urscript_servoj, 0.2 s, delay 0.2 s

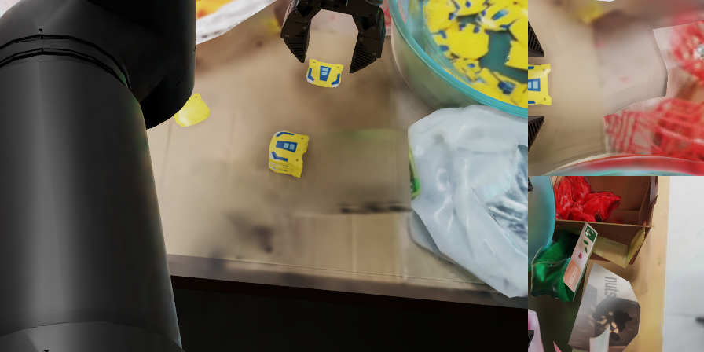R joints 3 -10 -34 -149 -7 66 43, 486 -338 286, 94 26 -24, 27 -96 1, 108. L joints 96 169 89 -41 124 63 38, 588 58 34, 17 -5 -98, -26 -97 1, 52. Camera -10 199 702, 54 -7 -84, -4 -100 6
servoj([0.0568, -0.1727, -0.5910, -2.5991, -0.1293, 1.1475, 0.7445]) # right
rq_move(0) # right
servoj([1.6729, 2.9525, 1.5508, -0.7074, 2.1598, 1.0983, 0.6649]) # left
rq_move(132) # left

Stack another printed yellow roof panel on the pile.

servoj([1.6697, 2.9852, 1.5414, -0.6461, 2.1595, 1.1066, 0.6531]) # left
rq_move(131) # left
